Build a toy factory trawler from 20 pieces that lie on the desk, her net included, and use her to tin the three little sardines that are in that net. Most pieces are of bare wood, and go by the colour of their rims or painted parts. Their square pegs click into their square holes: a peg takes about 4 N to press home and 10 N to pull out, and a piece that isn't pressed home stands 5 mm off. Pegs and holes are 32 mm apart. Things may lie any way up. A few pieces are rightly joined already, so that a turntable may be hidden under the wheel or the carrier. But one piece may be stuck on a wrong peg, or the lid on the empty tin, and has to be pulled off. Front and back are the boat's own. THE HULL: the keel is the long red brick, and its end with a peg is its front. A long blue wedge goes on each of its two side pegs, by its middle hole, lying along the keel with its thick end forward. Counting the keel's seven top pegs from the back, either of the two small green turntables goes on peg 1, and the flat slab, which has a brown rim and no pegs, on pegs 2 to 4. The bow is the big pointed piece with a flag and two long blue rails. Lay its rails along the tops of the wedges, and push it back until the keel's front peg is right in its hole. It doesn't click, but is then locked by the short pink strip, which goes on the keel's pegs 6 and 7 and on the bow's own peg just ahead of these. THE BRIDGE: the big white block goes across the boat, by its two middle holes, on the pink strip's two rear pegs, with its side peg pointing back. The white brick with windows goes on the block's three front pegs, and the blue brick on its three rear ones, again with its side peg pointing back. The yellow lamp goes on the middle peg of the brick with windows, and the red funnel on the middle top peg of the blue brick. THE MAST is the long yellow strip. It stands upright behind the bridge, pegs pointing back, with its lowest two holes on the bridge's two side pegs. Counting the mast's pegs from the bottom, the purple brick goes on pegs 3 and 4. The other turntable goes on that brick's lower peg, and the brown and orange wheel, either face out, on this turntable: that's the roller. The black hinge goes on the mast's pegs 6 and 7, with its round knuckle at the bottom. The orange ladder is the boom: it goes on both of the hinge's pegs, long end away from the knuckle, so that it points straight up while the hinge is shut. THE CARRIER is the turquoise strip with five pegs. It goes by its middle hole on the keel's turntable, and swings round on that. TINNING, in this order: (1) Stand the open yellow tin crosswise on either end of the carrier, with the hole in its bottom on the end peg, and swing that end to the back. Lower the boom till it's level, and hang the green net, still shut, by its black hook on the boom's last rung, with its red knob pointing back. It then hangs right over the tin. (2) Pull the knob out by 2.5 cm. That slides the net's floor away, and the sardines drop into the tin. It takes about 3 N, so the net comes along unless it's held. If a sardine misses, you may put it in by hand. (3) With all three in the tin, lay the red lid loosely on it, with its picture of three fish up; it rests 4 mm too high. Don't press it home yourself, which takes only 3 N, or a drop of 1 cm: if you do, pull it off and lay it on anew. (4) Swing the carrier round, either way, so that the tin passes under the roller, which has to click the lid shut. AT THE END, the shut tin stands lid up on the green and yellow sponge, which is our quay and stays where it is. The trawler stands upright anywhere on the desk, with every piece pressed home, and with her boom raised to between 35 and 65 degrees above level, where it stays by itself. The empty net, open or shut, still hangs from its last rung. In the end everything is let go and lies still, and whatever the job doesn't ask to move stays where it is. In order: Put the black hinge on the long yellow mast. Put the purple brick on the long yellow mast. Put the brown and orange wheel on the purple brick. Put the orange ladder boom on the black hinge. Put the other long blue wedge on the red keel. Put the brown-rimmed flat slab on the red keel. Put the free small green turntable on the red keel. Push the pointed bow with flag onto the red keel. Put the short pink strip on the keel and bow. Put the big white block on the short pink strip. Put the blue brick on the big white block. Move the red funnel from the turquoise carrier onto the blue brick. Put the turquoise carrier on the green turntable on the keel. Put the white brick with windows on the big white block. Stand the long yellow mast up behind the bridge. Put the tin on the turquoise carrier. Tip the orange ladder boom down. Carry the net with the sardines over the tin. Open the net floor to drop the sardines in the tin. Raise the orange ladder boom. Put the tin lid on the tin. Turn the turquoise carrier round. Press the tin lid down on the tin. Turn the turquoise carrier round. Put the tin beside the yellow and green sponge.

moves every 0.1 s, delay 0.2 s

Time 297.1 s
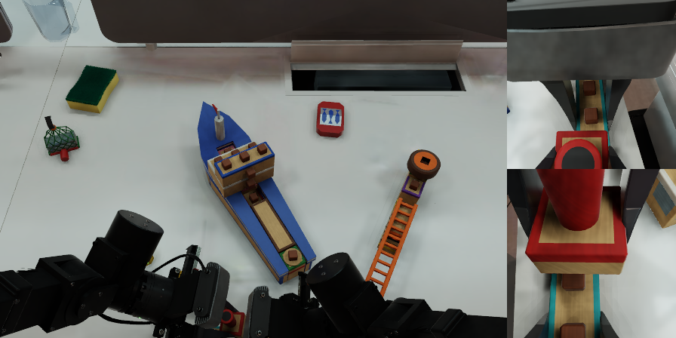C556 R501677295431572507510500600031 L493663297583555489484504401030

R541541483492505477490 L503497499505500500490
R541541483492505477490 L503500501506499503490
R541541483492505477490 L502501502507498505490
R540541483492505477490 L502500502504498504490
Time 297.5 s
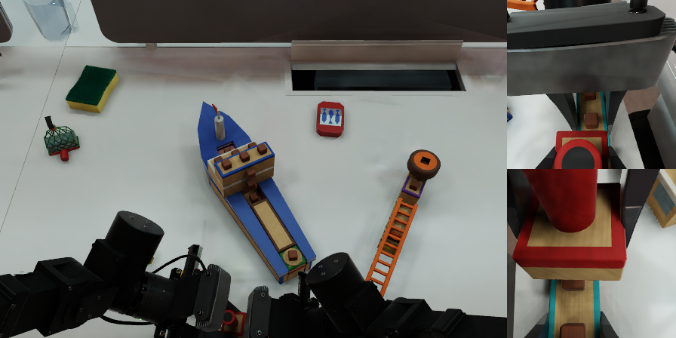C556 R501677295431572507510500600031 L494663297582556491483509402030

R540541483492505477490
R541541483492505477490 L499500500496500500490
R541541483492505477490 L499500498494502498490
R533534486494505481490 L500500497494502498490
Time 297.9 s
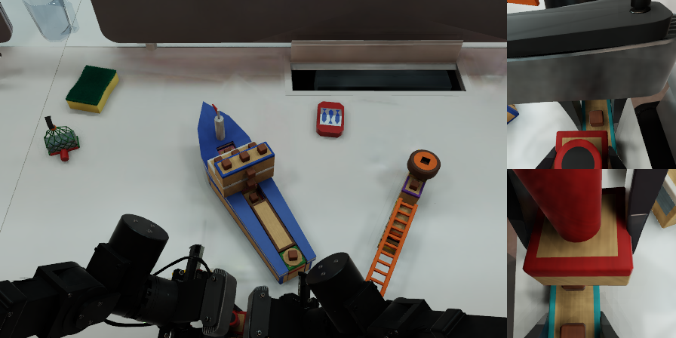C556 R501677295431572507510499600031 L494663297580559495485513402030

R527528489495504484490 L501499496497502498490
R522524492496503487490 L501498498
R522525491495503487490 L501498498
R519522492496503489490 L501498498
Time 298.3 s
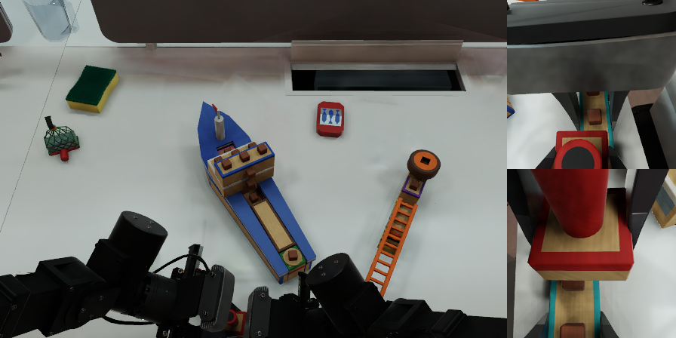C556 R501677295431572507510499600031 L494663297581559492484509402030

R517520493496502490490 L501498498
R514518494497502491490 L501498498
R513516495497502492490 L501498498
R511514495497501493490 L501499498
R509512496498501494490
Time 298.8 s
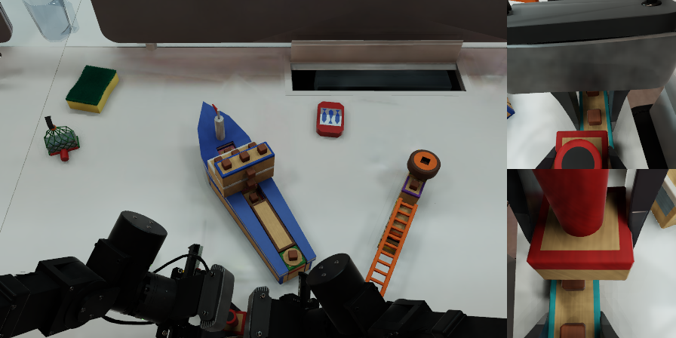C556 R501677295431572508510499600031 L494663297581558492484508402030

R507510497498501496490
R506509497498501496490
R506509497498501496490
R507509497498501496490
R506509497499500496490
R506509497499500496490
R506509497498501496490
R507509497498501496490
R506509497498501496490
R506509497498501496490
R503505499499500498490 L497494501
R499500501501500500490 L493488502
L485478499500499501490
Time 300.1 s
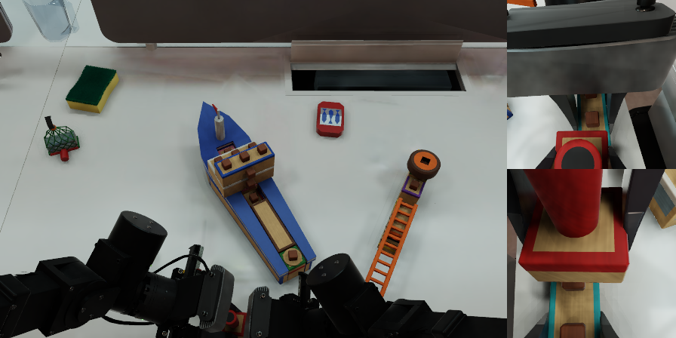C556 R501677295431572508510499600031 L494663297581558491483508402030

L478473495499497502490
L484482494498497502490
L486482502497495503490
L485476510497492504490
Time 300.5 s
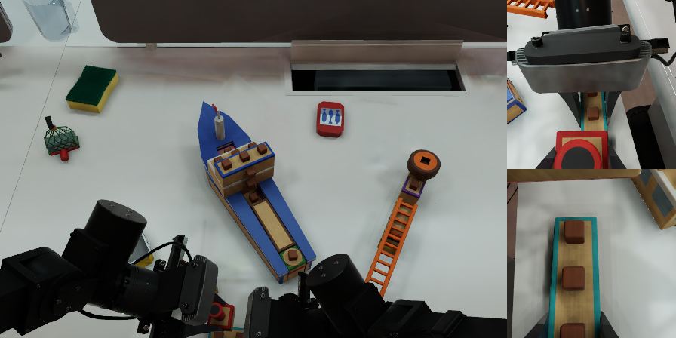C556 R500677295431572508510498599031 L488653296581558493486508401030

L484471514498491504490
L488476519497489505490
L491480525497488506490
L493480529497487506490
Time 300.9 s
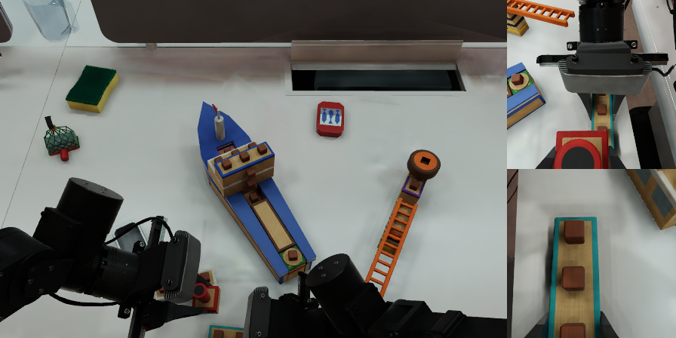C556 R500677295431572508510498599031 L485644300581559498493506400030

L495484532497487506490
L497487535497487505490
L498489535497487505490
L500491537497487504490
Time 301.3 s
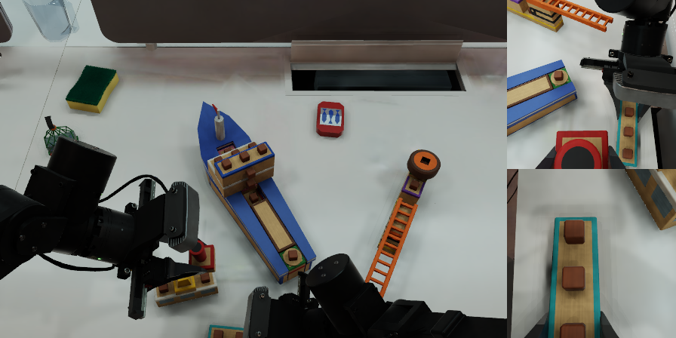C556 R500677295431572508510498599031 L484636313577563508508503400030

L501493538497487504490
L501494538498487504490
L503496538498488504490
L504499539498488503490
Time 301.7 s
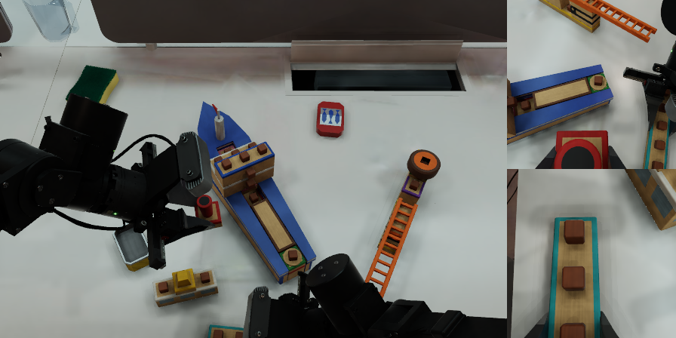C556 R500677295431572508510498599031 L486632325574566515520501402030

L504501538498488503490
L505502539499489503490
L508503541500489502490
L508505539500490502490
